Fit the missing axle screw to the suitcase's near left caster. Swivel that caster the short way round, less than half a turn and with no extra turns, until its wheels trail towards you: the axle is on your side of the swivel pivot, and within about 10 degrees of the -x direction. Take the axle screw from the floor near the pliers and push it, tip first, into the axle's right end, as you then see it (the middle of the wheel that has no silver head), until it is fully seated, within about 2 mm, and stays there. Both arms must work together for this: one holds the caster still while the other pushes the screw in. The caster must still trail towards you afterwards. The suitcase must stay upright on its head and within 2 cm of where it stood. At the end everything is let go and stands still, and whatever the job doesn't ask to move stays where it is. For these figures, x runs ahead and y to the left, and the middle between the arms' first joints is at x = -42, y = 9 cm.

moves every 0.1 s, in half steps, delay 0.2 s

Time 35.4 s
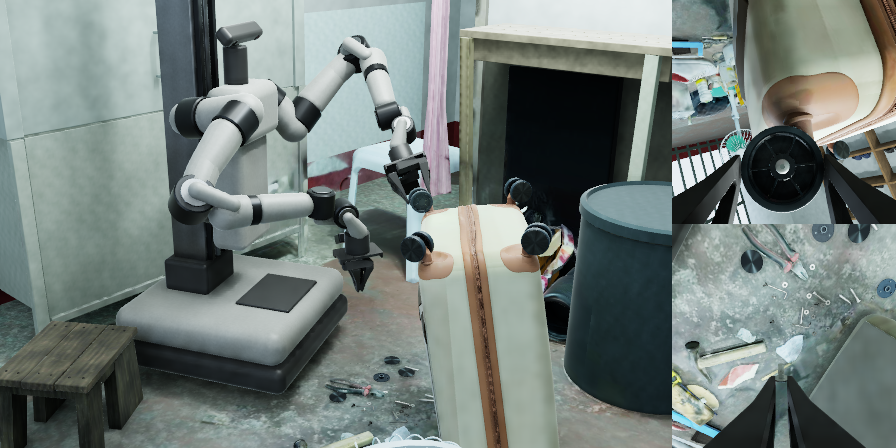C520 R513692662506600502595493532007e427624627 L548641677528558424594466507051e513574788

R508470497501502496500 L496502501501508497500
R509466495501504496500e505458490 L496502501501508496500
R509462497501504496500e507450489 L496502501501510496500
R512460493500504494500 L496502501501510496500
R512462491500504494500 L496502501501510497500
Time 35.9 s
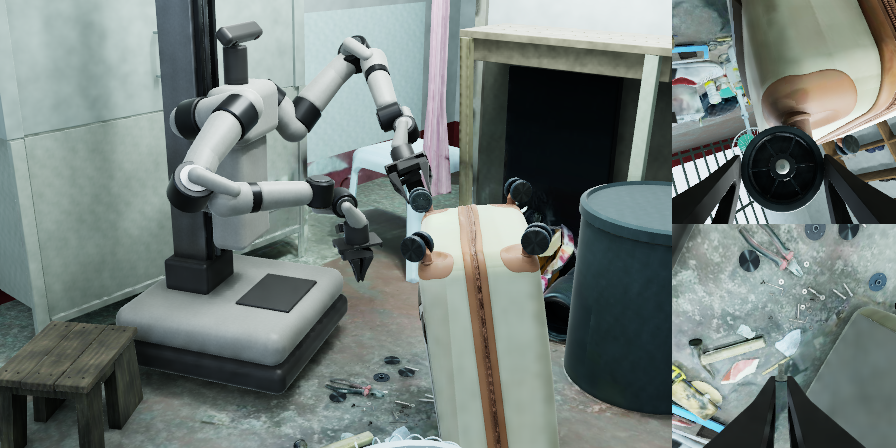C520 R513685662508600503595492529007e427617625 L548641677525558422592461501051e513574788

R508464497502504493500 L496502501503510497500
R509462495500504494500e502458493 L496502501503510497500
R509470495501502496500e504456494 L496502501501508497500
R511466496500502494500 L496502501501508497500
R510466492500504494500 L496500501501508496500
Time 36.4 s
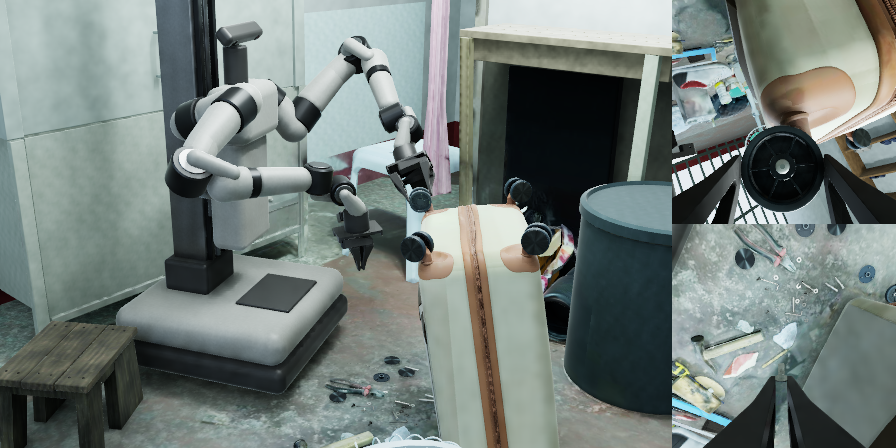C520 R514678661510599504596489526007e427608623 L548641677521557421590458494051e513574788

R507464495501504496500 L496502501501510496500
R509462497502504493500 L496502501501510496500
R511462494500504494500e502454499 L496502501501510497500e500490494
R508464497501504496500e503450501 L496502501501510497500e499488492
R511460494500504494500 L496502501502510495500
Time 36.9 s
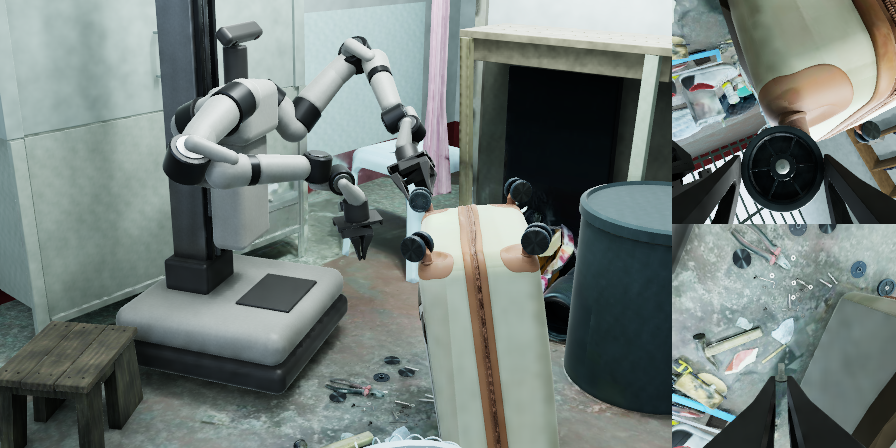C520 R514671661512599505597487522007e427602623 L549641678518556419588454488051e514575788

R514466491499504492500 L496502501502510495500
R509470495501504496500 L496502501501510497500
R508466499502504495500 L496502501501510497500
R511460496500504494500e500456506 L496502501501510496500
R511462496500504494500e500454506 L496502501501510496500
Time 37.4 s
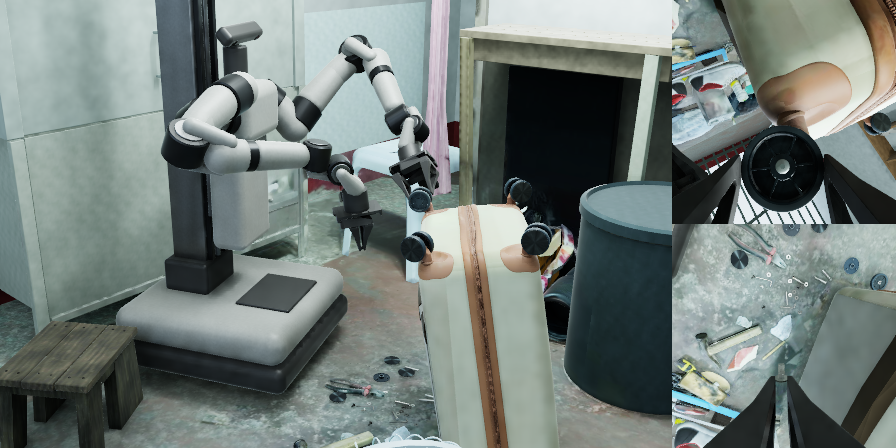C520 R514665660513599505597486519007e426594623 L549641678515556419585450481051e514574787

R512458493500504494500 L496502501501510496500e499492492
R516458492499504492500 L496502501501510497500e501490491
R511462494500504494500 L496502501502510495500
R508470499502504495500 L494502502501510497500
R515470499502504493500e499468509 L494504502
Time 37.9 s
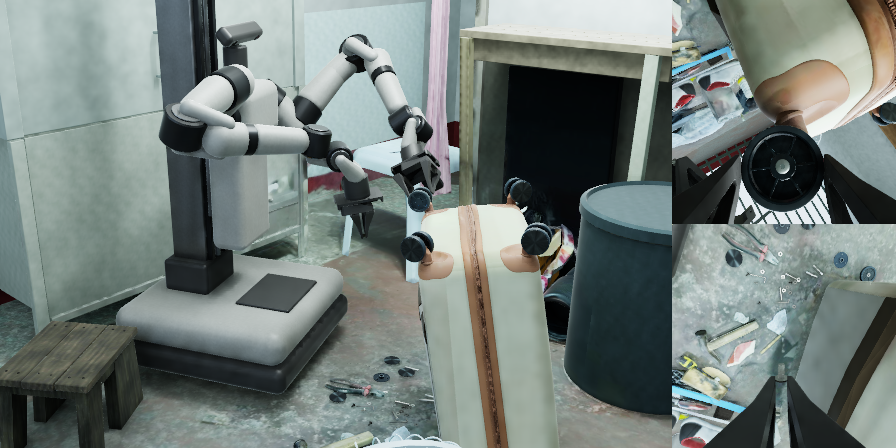C520 R515657659515599505598484515007e426586624 L549641678511555417581447475051e514573786

R520468497503506490500e502466510 L494502500
R526462495502506489500 L494502500
R527460499502506489500 L494502500e498490494
R523466498503506490500 L494502500e498490494
R521468499503506490500
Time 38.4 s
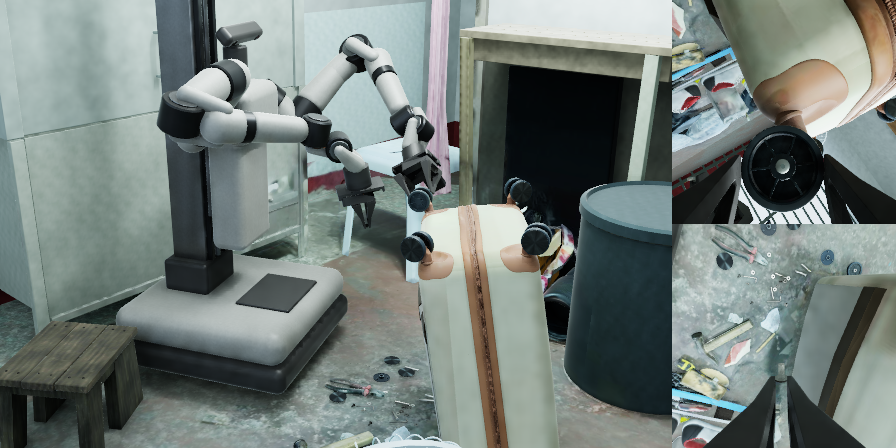C520 R517651658520598507597480510007e425580625 L549641678509555417579446473051e514573786

R525472497505508485500e497476510
R530476500510510479500e497476510
R533474498510510479500 L496502499
R525478499505506485500
R527486499505506485500
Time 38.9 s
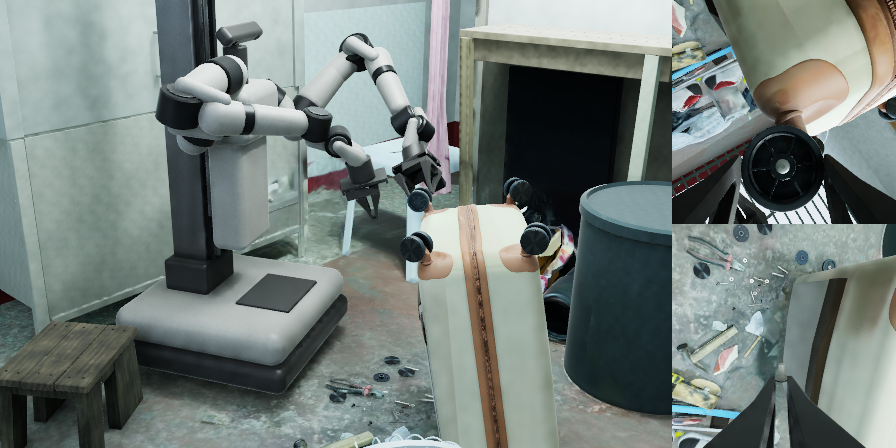C520 R522646658530595511595470501007e424577626 L549641678509555417579446472051e514572785

R532488501508508482500
R536488500510510481500
R527494499510510486500e508494504
R530494500510508486500e510494505
R534488505509506484500
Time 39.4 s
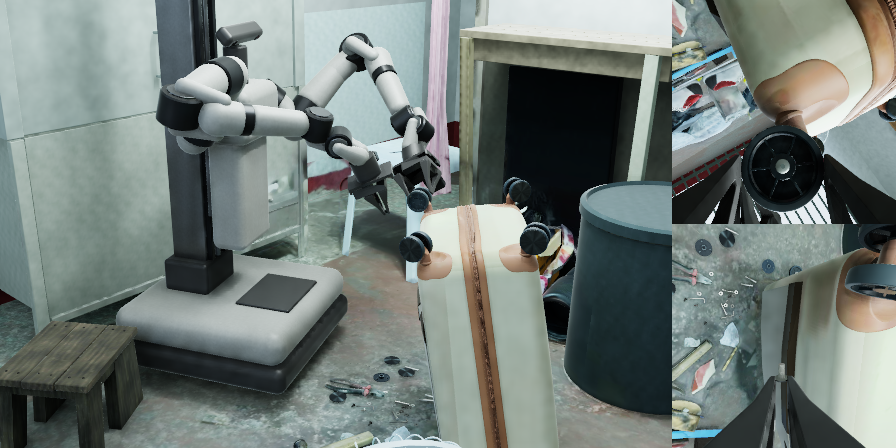C520 R529643658542589514591459492007e424577626 L549641678509555417579446472051e514572785

R539482507508506482500
R532490507509506484500
R520496503507504491500
R520498501507504491500
R524492502507504489500
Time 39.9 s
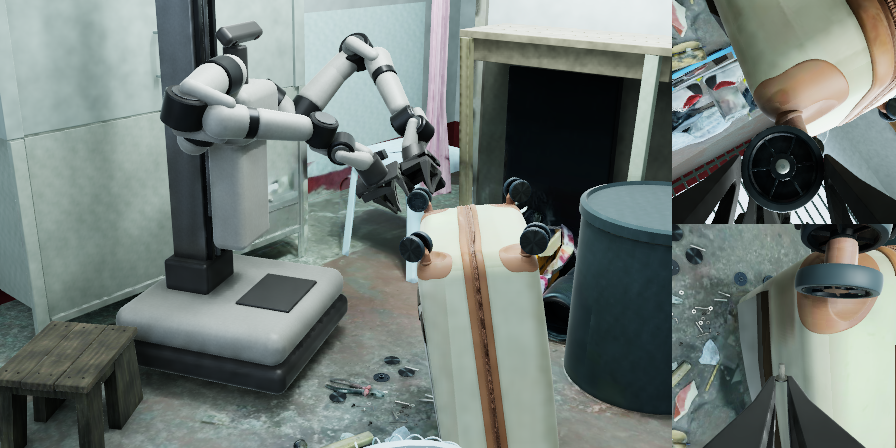C520 R535643658552583518585450483007e426578626 L549641678509555417579446472051e514572785

R525494504509504488500
R521492505507502489500
R521492505507502489500e509500501
R519492506507502491500
R518492504505502492500
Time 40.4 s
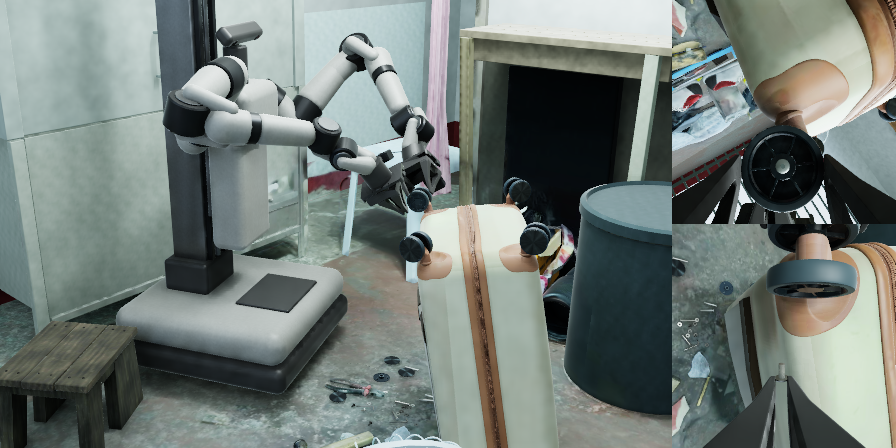C520 R539642657559579520581446476007e428580626 L549641678509555417579446472051e514572785

R515490505504500492500
R512492509
R510494511
R511494513
R509494512
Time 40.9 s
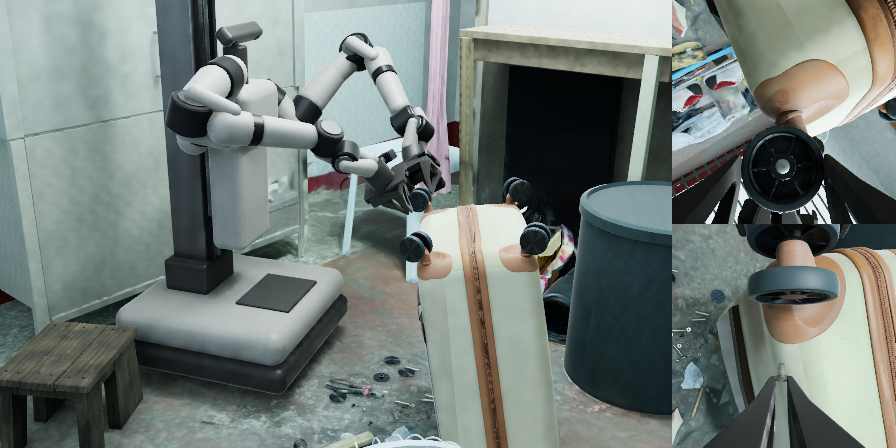C520 R541642658561576522579444474007e429580626 L549641678509555417579446472051e514572785

R509494512
R509494512
R509492514
R509492512
R507492514
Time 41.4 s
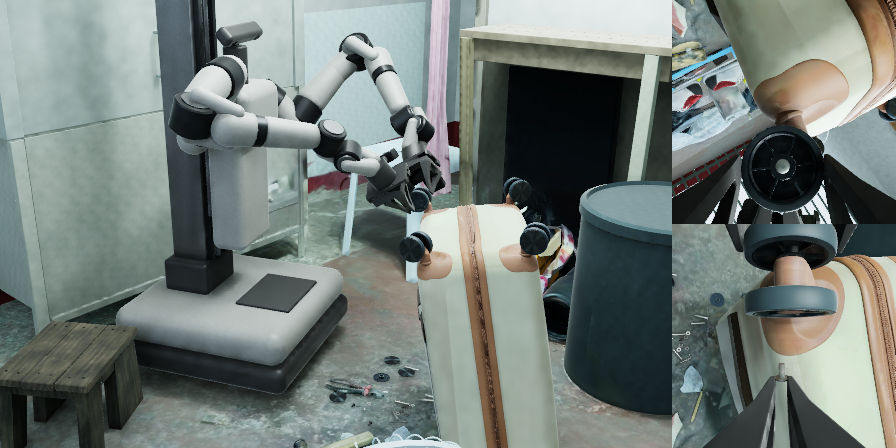C520 R542643660561576522578444473007e431581626 L549641678509555417579446472051e514572785

R507494514
R509492512
R506494506e506492504
R505494502e503490503
R505490502
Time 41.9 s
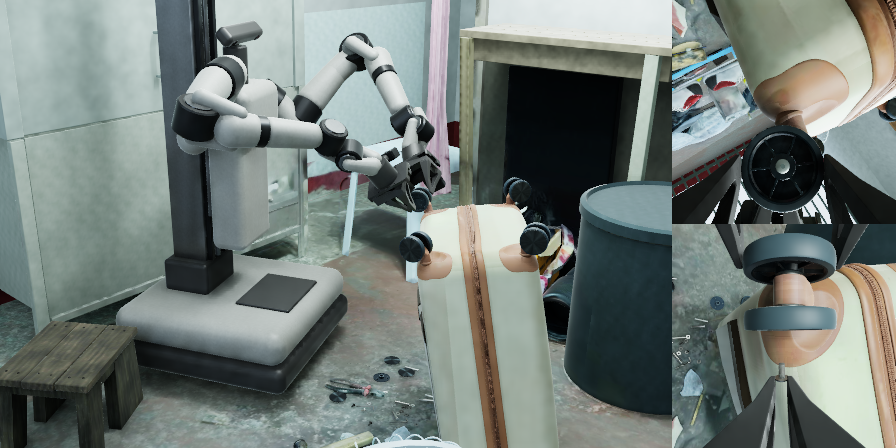C520 R543643662561576522578444473007e432582626 L549641678509555417579446472051e514572785

R506488504
R506490504
R505492502
R503494503
R503496503
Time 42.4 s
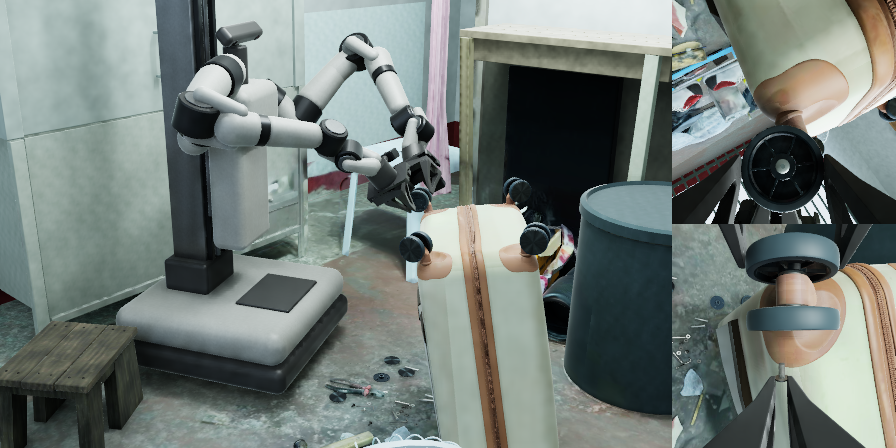C520 R543643662562576522578444473007e432581626 L549641678509555417579446472051e514572785

hold
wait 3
R503498501
R505496502
R507496502
R507500502
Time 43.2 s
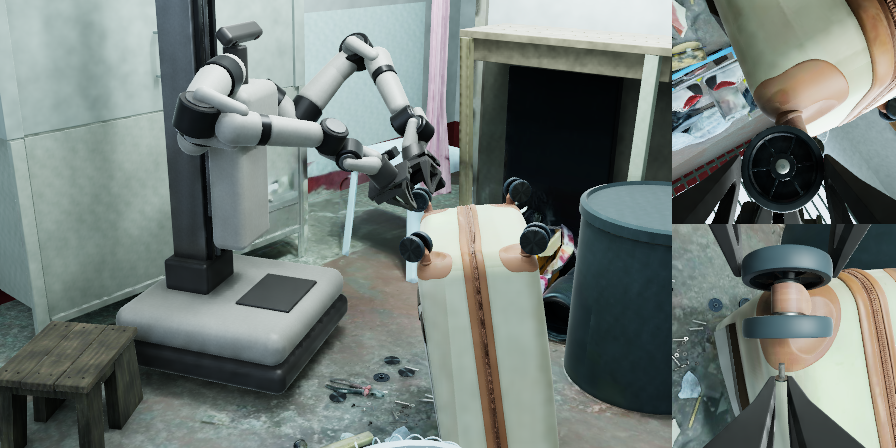C520 R544642663562575522578443473007e432581626 L549641678509555417579446472051e514572785

R505502502
hold
R501502502
R499504503
R497504503
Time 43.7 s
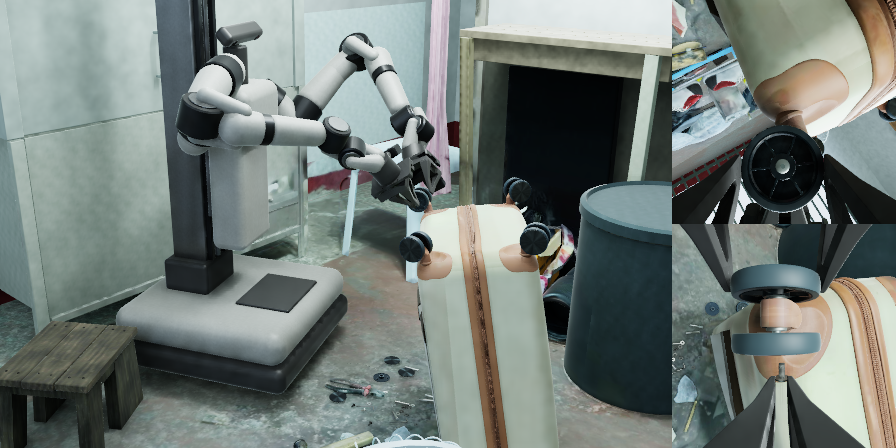C520 R545641664563574523577443474007e434581626 L549641678509555417579446472051e514572785

R496506501
R498504501
R498504501
R498504501
R497504499
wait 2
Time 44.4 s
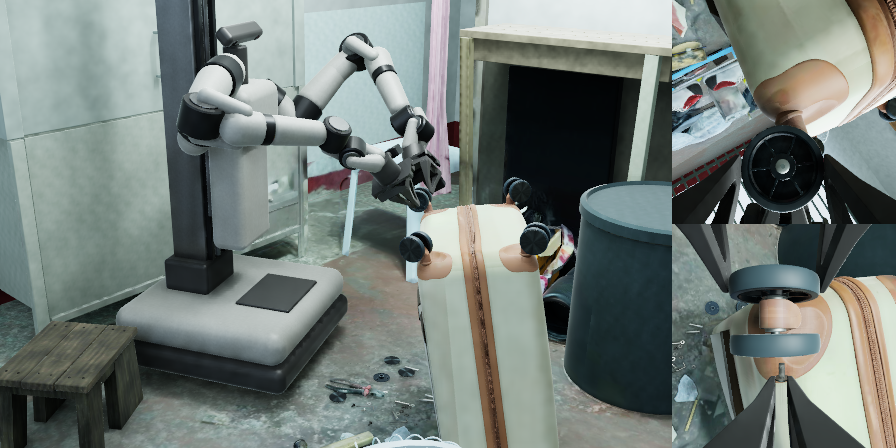C520 R545641664563575522577443473007e434582626 L549641678509555417579446472051e514572785

R497504503
R498504507
R499504509
R501504508
R499502504
hold
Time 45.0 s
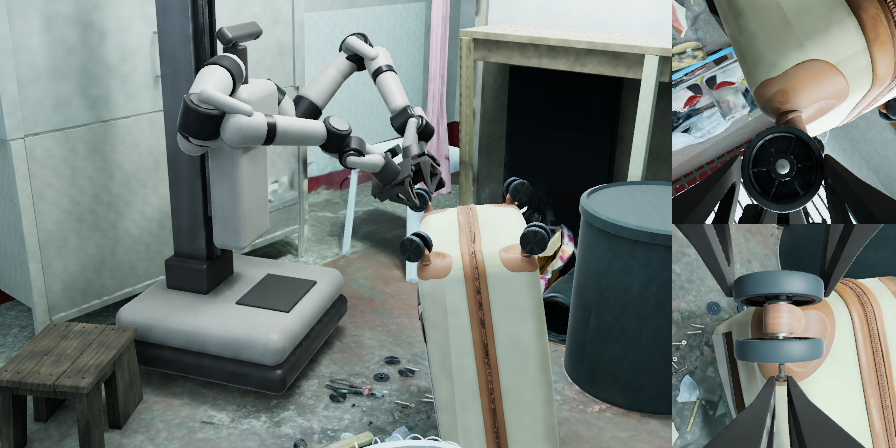C520 R545641665562575522578443473007e435582626 L549641678509555417579446472051e514572785

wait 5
R503502501
R503502503
R501502504
R502502506
R501502504
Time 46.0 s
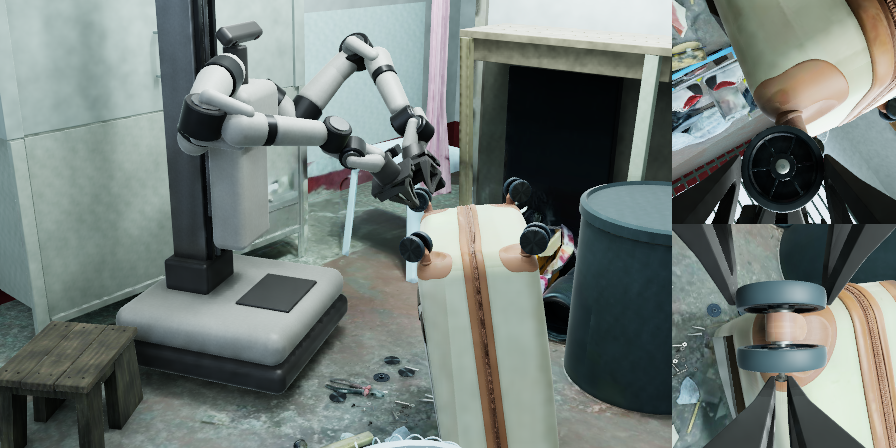C520 R545642666562575522578443473007e435582626 L549641678509555417579446472051e514572785

R501502504
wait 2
R501500504
R502500506
R503500509
R502500512
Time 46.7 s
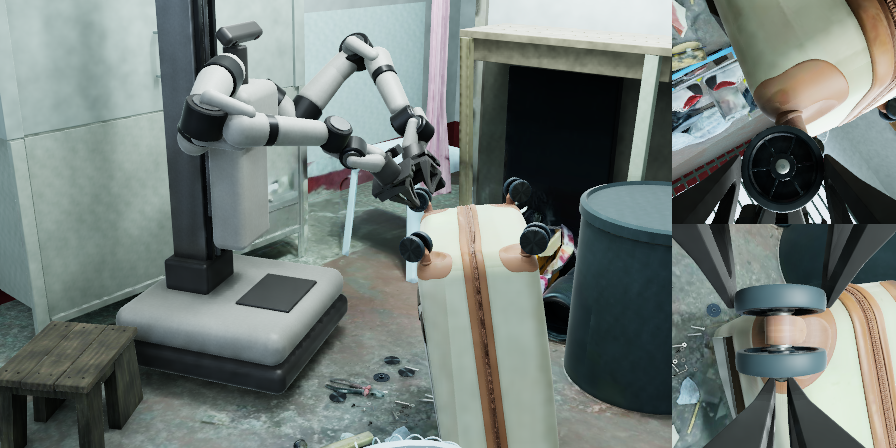C520 R546642667563575521578443473007e436582626 L549641678509555417579446472051e514572785

R502500512
R501500515
R500502513
R500500513
R500500513
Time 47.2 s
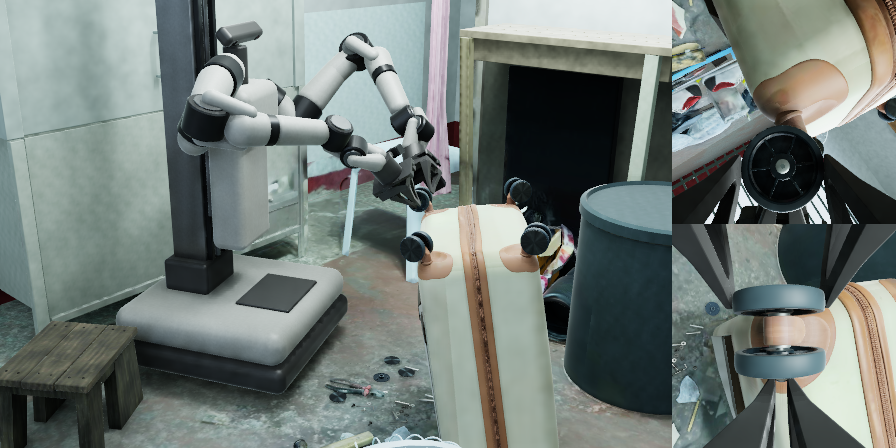C520 R546642667563575520577443472007e436582626 L549641678509555417579445473051e514572785

R500500513
R500500513
R500500513
R500500513
R500500513
R500500513
R500500513
R500500513
R500500513
R500500513
R499500509
R498500505
R498500505
R498498505
R498498505
R498498507
R498498507
